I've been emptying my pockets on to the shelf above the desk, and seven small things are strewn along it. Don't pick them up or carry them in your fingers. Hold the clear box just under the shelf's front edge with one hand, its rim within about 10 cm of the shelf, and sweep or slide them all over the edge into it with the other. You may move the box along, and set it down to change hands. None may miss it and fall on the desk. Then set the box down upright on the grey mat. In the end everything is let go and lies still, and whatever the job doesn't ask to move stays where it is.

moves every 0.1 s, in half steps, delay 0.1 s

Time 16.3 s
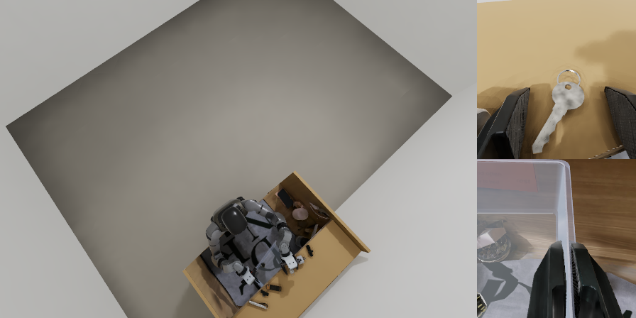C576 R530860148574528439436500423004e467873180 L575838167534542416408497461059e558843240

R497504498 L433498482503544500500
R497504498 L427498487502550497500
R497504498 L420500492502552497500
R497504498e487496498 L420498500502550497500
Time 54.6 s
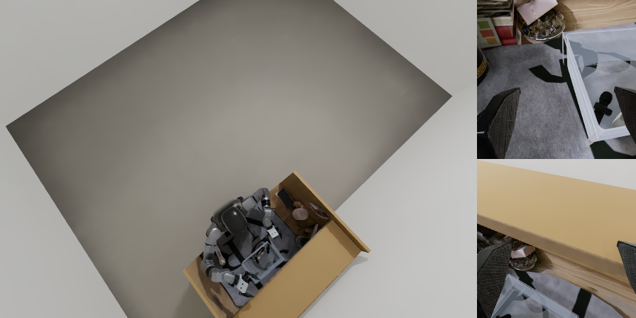C576 R525830151590521462461500408082e455847174 L565898201542542419411499454078e543886284

L504498515500506497500
L498510509
L497518510509500502500
L497518510509500502500
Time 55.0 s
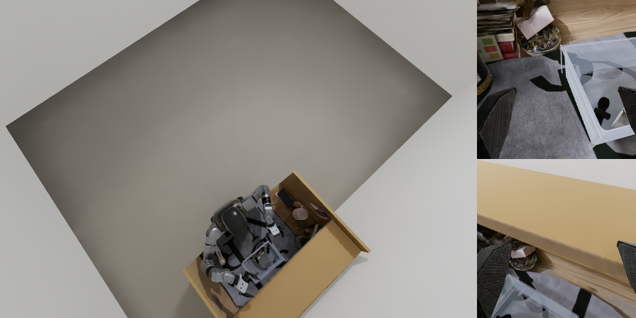C576 R525830151590521462461500408082e455847174 L565894203539537415409499458082e543884288

L497520510509500502500
L497522510509500502500
L496522512509500502500
L496522512510500503500
L496522512510500503500
L496524512509500504500
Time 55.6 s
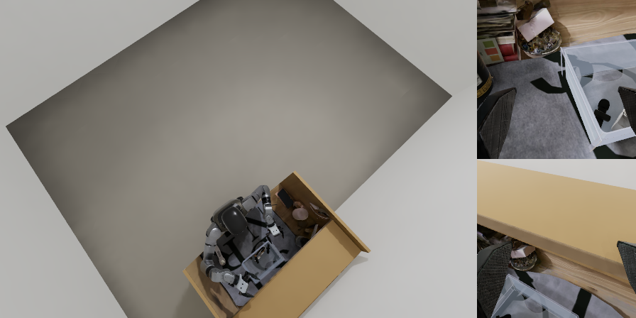C576 R525830151590521462461500408082e455847174 L566894202539536415409500458082e543884288

L497524510510500503500
L497524510509500502500
L497524510510500503500
L496524512509500504500
L496526512509500504500
L498524513510500503500
L498524513510500503500
L496524512510500503500
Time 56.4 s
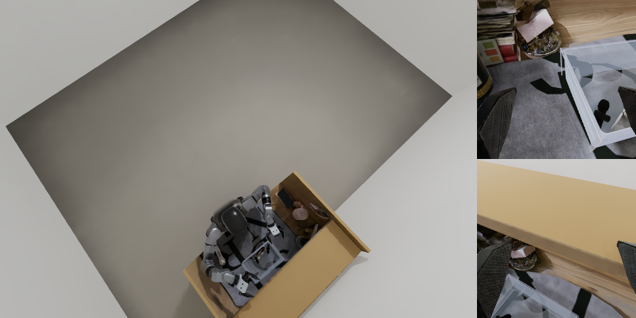C576 R525830151590521462461500408082e455847174 L566893202539536415409500459082e543884288

L496526512510500503500
L496526512510500503500
L496526512509500504500
L496526512509500504500
L496526512509500504500
L496526512510498503500
L496526512510498503500
L496526512510500503500
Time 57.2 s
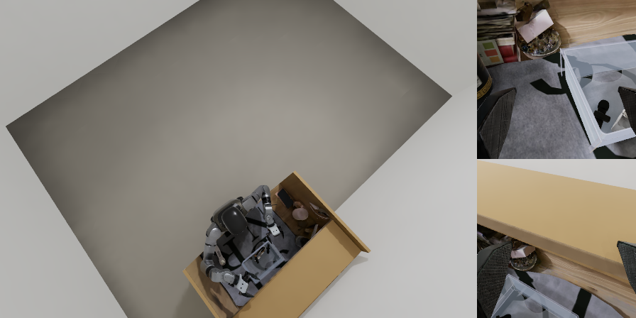C576 R525830151590521462461500408082e455847174 L566893202538535415409499459082e543884288

L494524511509500504500
L494524511509500504500
L496524512509500504500
L496524512510500503500
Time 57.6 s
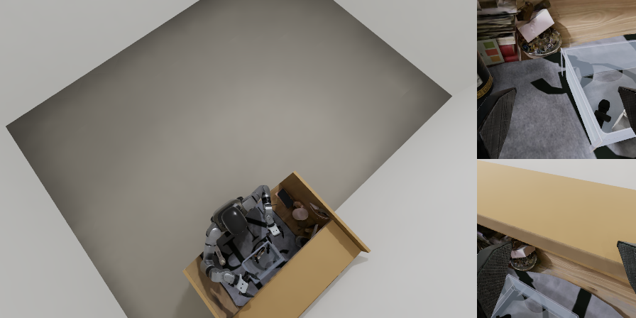C576 R525830151590521462461500408082e455847174 L566893202539536415409500458082e543884288

L496524512510500503500
L496526512510500503500
L496524512510500503500
L496524512509500504500
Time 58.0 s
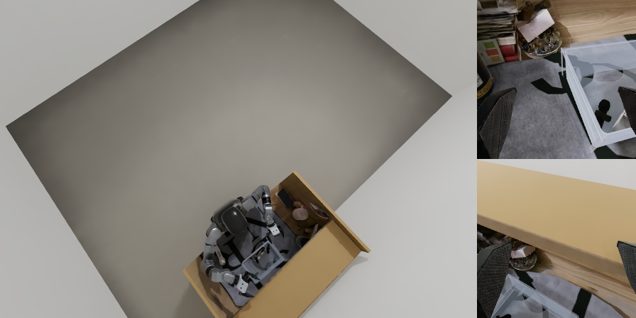C576 R525830151590521462461500408082e455847174 L566893202539536415409500458082e543884288

done
